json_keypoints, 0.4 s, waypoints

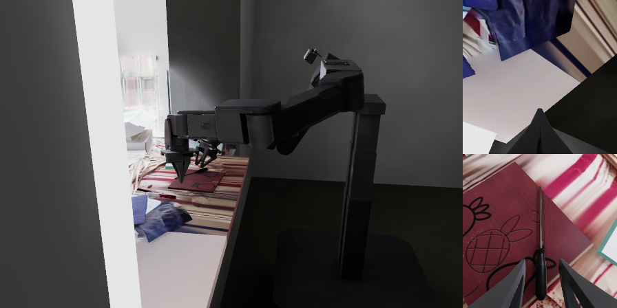R 527 -92 48, 43 46 -78, 73 -69 -1, 37. L 479 380 183, -4 17 -98, -82 -57 -6, 0. Camera 158 1499 686, 14 -93 -34, -99 -15 0
{"right": {"points": [476.1, -146.8, 141.4, 506.3, -72.3, 47.8, 547.9, -111.6, 47.5]}, "left": {"points": [483.6, 359.2, 300.7, 470.4, 373.9, 181.9, 486.8, 385.3, 183.2]}}

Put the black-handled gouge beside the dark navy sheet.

{"right": {"points": [471.1, -154.0, 132.7, 501.6, -78.8, 39.8, 543.2, -118.2, 39.3]}, "left": {"points": [483.6, 359.5, 300.8, 470.5, 374.1, 182.0, 486.8, 385.5, 183.3]}}
